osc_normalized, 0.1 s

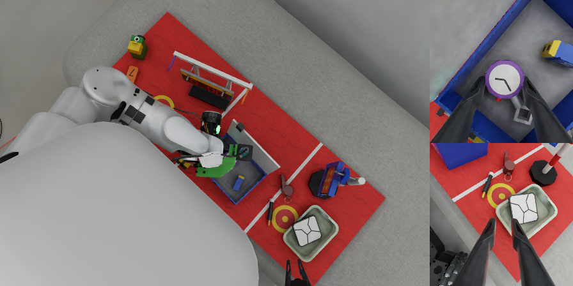R 177 -225 115, 58 52 -63, 76 -62 18, 18. L 247 18 58, 29 -39 -87, -80 -60 0, 40. Camera 168 -14 795, 11 11 -99, 69 -72 0

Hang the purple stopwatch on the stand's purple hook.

[0.000, 0.000, 0.000, 0.000, 0.000, 0.000, 0.07, 0.002, -0.005, -0.003, 0.000, 0.000, 0.000, 1.00]
